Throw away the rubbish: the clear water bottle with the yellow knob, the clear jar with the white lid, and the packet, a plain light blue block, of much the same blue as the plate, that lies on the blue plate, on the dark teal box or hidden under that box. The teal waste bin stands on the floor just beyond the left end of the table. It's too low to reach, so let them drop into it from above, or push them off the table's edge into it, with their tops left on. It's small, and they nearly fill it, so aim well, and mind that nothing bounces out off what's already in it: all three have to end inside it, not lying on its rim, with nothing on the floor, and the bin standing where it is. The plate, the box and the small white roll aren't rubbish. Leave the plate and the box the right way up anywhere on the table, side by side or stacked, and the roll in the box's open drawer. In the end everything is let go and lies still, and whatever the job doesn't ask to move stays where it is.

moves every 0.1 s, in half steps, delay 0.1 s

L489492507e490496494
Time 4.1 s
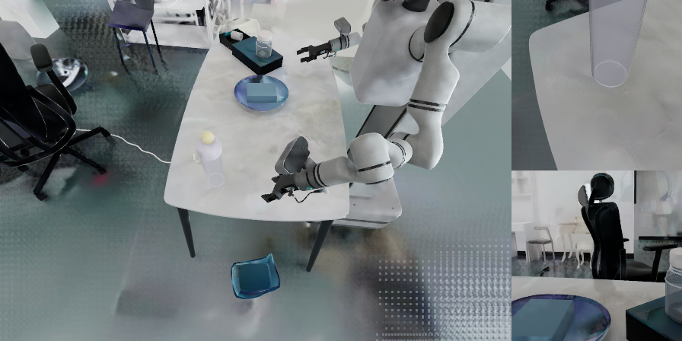C556 R557651515405526485485501599064e657600490 L515651334449582528548500588064e595605337

L462472522501504498500e464482483
L429442537503510495500e429462467
L407414549501510496500e401438460
L400390551497506495500e389418465
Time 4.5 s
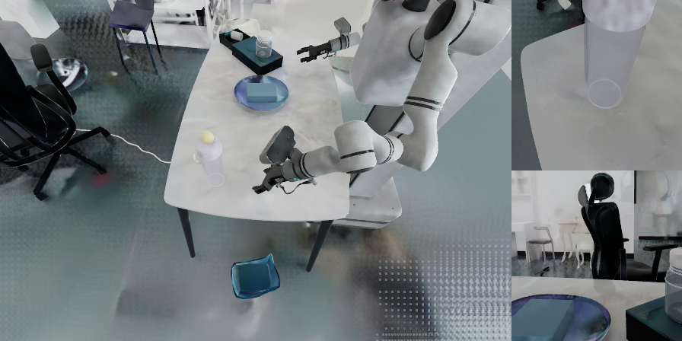C556 R557651515405526485485501599064e657600490 L506644340453583531550496586064e586599334

L403376546492502494500e387400472
L412368534489496497500e398390483
L428372523490492501500e419396492
L448392514492490502500e444412498
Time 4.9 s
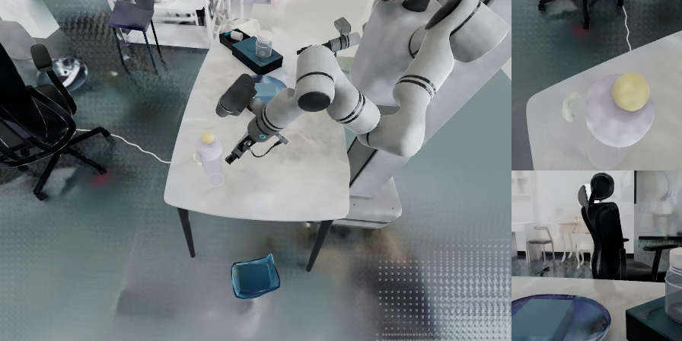C556 R557651515405526485485501599064e657600490 L488621348457586527548497588064e566581329

L470428506494494502500e468444502
L488468501e488478501
L498494501
hold
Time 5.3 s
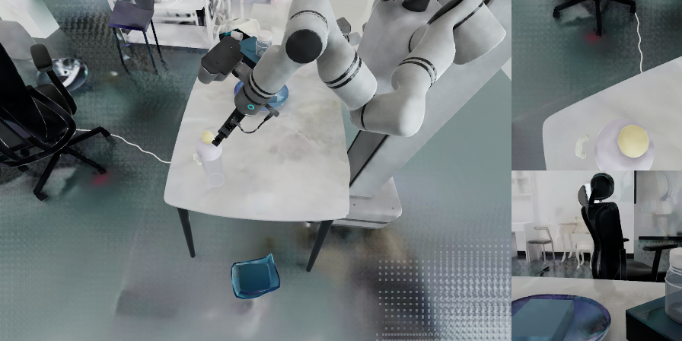C556 R557651515405526485485501599064e657600490 L482609350455587522545500589064e559571329

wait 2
L482512509502498501500e494504510
L441542528e476508533
L418570542e460510554
L436560540498502501500e467506548
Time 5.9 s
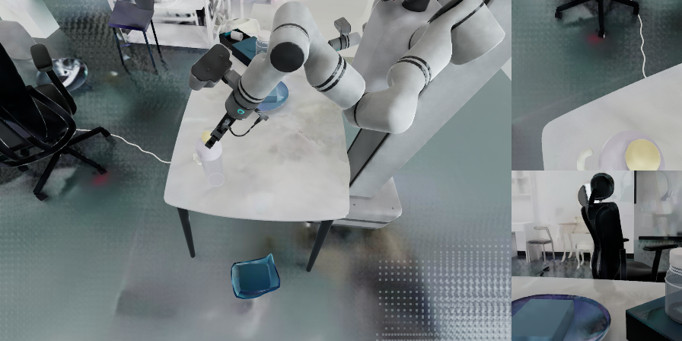C556 R557651515405526485485501599064e657600490 L475615352455586522543499590064e557571332

L473528522e483502523
L492504508
hold
hold
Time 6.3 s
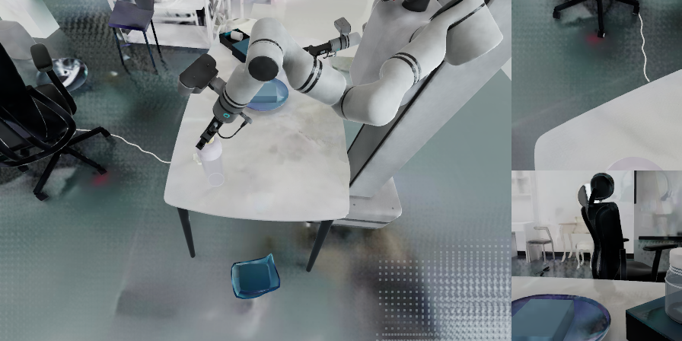C556 R557651515405526485485501599064e657600490 L469621356455587522544500590064e553572337

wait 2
L500500500500500500460
L500500500500500500460
L500500500500500500460
L500500500500500500468
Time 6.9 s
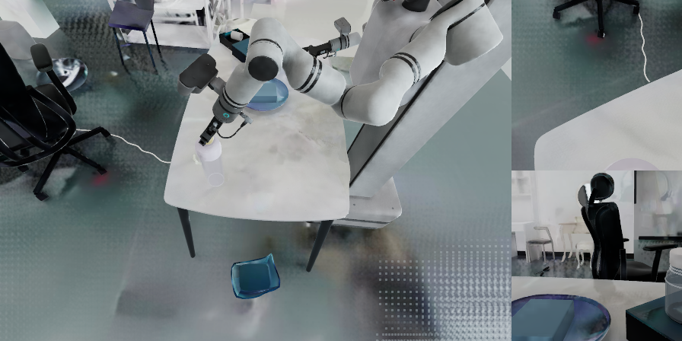C556 R557651515405526485485501599064e657600490 L469621356455587522544500590033e553572338

L500500500500500500468
L500500500500500500468
L500478500
L500458500
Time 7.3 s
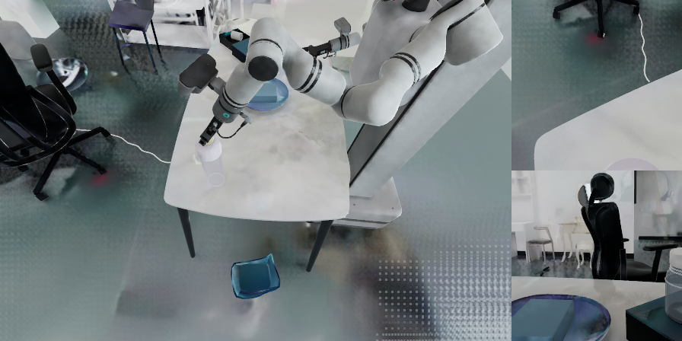C556 R557651515405526485485501599064e657600490 L469620356455587522544500590033e553572338

L496446499
L498448501
L498468501
L498486501
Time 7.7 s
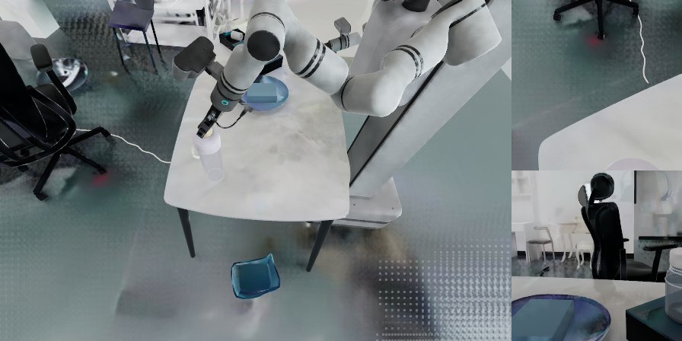C556 R557651515405526485485501599064e657600490 L469612356455587522544500590033e551567338

hold
L500496500
L500496500
L500496500
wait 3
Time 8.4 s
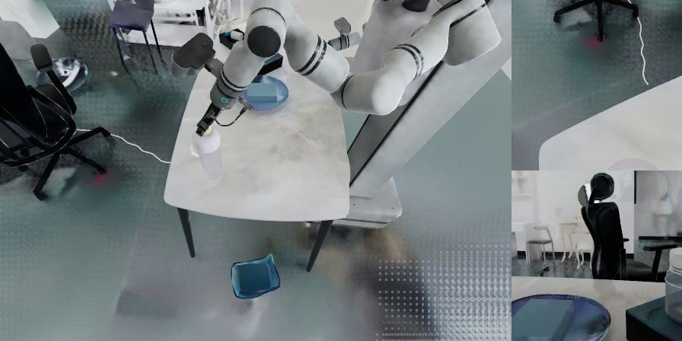C556 R557651515405526485485501599064e657600490 L469611356455587522544500590033e551566337

hold
L501498487500496500490e504498493
L509494454502486499490e518494473
L520488412502472501490e538490447
L538484376502460499490e559484426
L562486358501454496490e577472416
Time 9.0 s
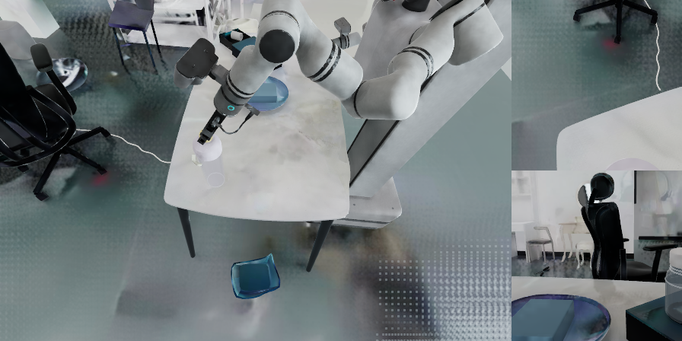C556 R557651515405526485485501599064e657600490 L472609345452586517530498595033e557564330

L583490354500450494490e594460415
L604498363499450488490e602450423
L624508381497452482490e602438440
L632514403499454480490e598432456
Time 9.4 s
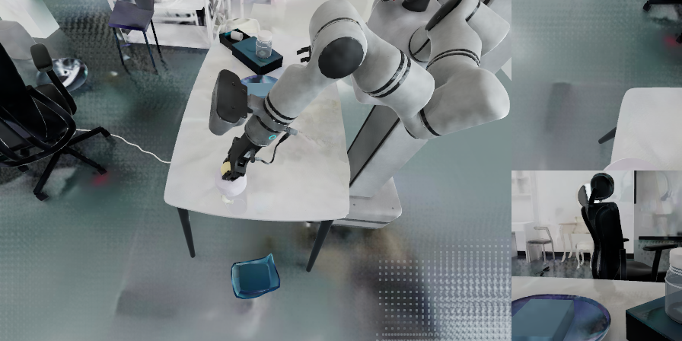C556 R557651515405526485485501599064e657600490 L490607318455589502494495600033e574556315

L633520424498456476490e586432473
L622522443498462476490e567436487
L594516463499472482490e548450495
L558510478499482488490e529468499
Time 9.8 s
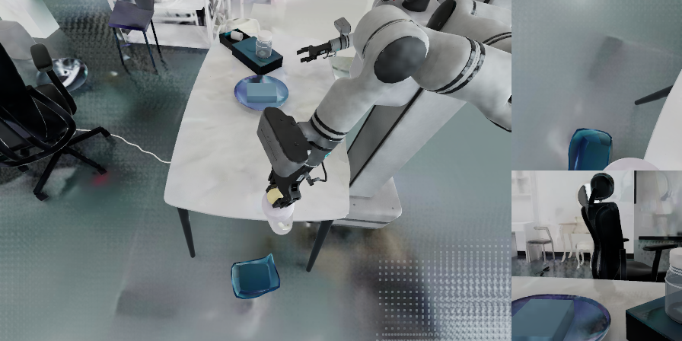C556 R557651515405526485485501599064e657600490 L516611305471595491465498593033e590543309

L524504490499494496490e511488501
L503500497
hold
hold
